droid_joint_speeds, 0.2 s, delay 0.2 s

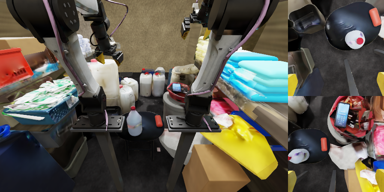R joints -13 76 98 -82 -7 -11, 275 -247 1086, 51 0 -86, -2 -100 -1, 94. L joints 1 75 71 -69 4 19, 270 192 961, 31 -7 -95, -32 -95 -4, 94. Camera -320 2 1114, 85 1 -53, 1 -100 0

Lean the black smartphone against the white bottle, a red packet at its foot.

[0.00, 0.00, 0.00, 0.00, 0.00, 0.00, 0.00, -0.21, 0.16, -0.29, 0.32, -0.05, 0.16, 0.00]
